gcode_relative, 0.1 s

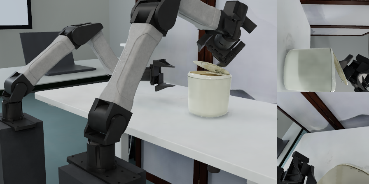R 552 -97 196, 62 72 -31, 42 -64 -64, 72. L 529 52 113, 43 -90 4, 1 5 100, 67. Camera -436 -885 336, 64 74 -21, 76 -65 0

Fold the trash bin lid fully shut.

T1 G91 G1 X-8.5 Y0.8 Z-5.2 A-3.1 B0.6 C0.7 S74.0
T2 G91 G1 X0.0 Y0.0 Z0.0 A0.0 B0.0 C0.0 S68.0
